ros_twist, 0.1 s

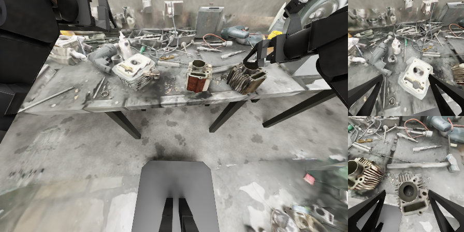R 568 -267 135, 65 18 -74, 27 -96 0, 93. L 592 260 209, 75 -7 -65, -9 -100 1, 99. Base. Camera 215 24 333, 50 1 -87, 2 -100 1

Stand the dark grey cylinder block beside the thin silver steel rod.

right_twist: {linear: {x: 0.026, y: 0.034, z: -0.093}, angular: {x: 0.08, y: -0.02, z: 0.00}}
right_gripper: {position: 0.093}
left_twist: {linear: {x: 0.000, y: 0.000, z: 0.000}, angular: {x: 0.00, y: 0.00, z: 0.00}}
left_gripper: {position: 0.099}
cmd_vel: {linear: {x: 0.000, y: 0.000}, angular: {z: 0.00}}
